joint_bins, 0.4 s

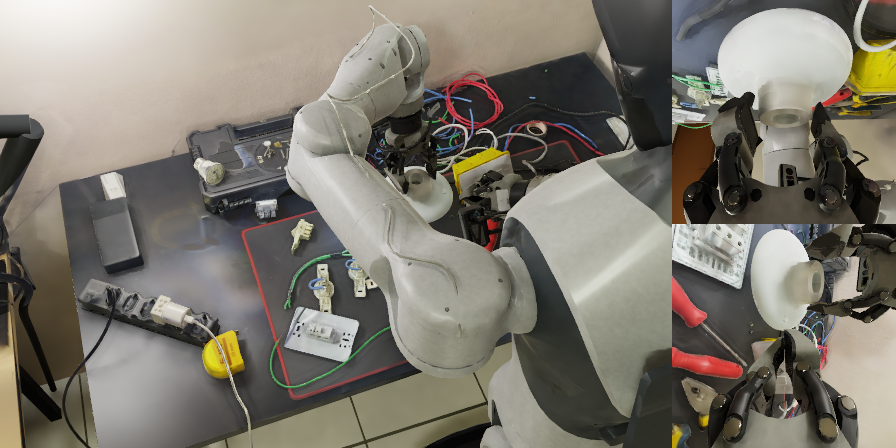R joints -35 -48 1 -129 -93 -5 63, 349 8 105, 66 45 -60, 64 6 76, 0. L joints -3 -77 12 -55 -25 46 -88, 418 77 92, -40 -8 -91, 13 -99 3, 55. Camera -300 470 1119, 54 -18 -82, -32 -95 0

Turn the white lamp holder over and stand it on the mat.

128 128 128 128 128 128 128 1 131 114 150 152 104 113 141 30
